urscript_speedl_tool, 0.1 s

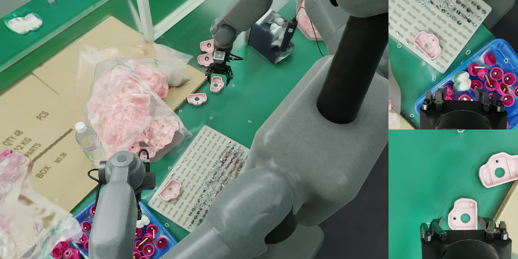R 103 1091 899, 0 100 -1, -98 1 18, 74. L -181 975 293, 0 100 0, 9 0 -100, 58. Camera 1108, 0 86 52, 100 0 0

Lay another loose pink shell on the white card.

speedl(in_tool([-0.005, -0.004, 0.003, 0.00, 0.00, 0.00]), a=5) # right
rq_move(43) # right
speedl(in_tool([0.000, 0.000, 0.000, 0.00, 0.00, 0.00]), a=5) # left
rq_move(88) # left
